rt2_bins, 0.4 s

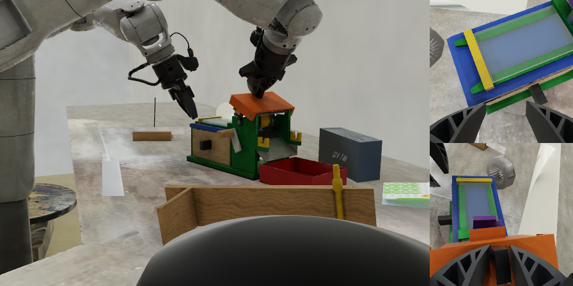R 566 -68 203, 7 72 -69, 97 10 20, 19. L 445 88 135, 46 -3 -89, -8 -100 0, 49. Camera 49 -1060 294, 37 91 -19, 93 -37 0

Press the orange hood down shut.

0 127 131 123 132 130 127 220 128 128 128 128 128 128 112
